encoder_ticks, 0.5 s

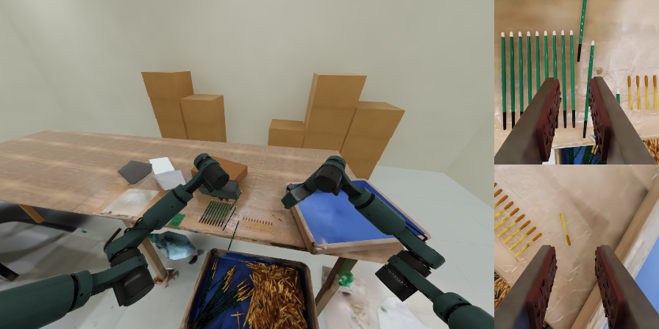R joints 162 -89 42 78 43 -97 -160, 626 -178 123, 35 24 -90, 57 -82 1, 23. L joints -139 -112 135 -76 -3 101 -37, 657 95 121, 41 -10 -91, -24 -97 0, 17. Base. Camera 155 0 611, 85 0 -53, 0 -100 0
3887,1033,2527,2941,2532,939,223,23,463,778,3580,1180,2014,3193,1630,17,0,0,2048

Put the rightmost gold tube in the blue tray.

3887,1033,2527,2941,2532,939,223,21,463,778,3580,1180,2014,3193,1630,17,8,0,2050
